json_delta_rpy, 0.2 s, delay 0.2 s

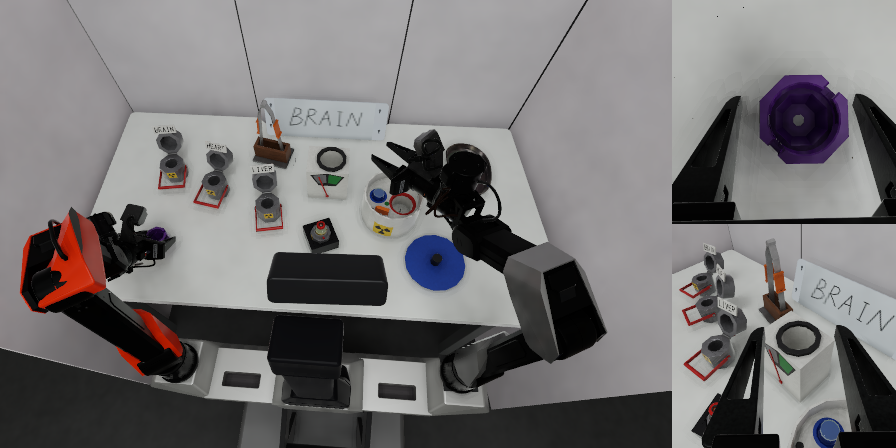R 366 -121 292, 68 73 -11, 73 -69 -3, 42. L 280 427 31, 70 -12 -70, -18 -98 -1, 71. Camera -125 -22 899, 48 0 -88, 3 -100 2

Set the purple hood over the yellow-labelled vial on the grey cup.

{"right": {"grip": 0.64}, "left": {"position": {"x": 0.1, "y": 0.1, "z": 0.6}, "rotation": {"roll": 0.1, "pitch": -0.1, "yaw": 0.0}, "grip": 0.30}}
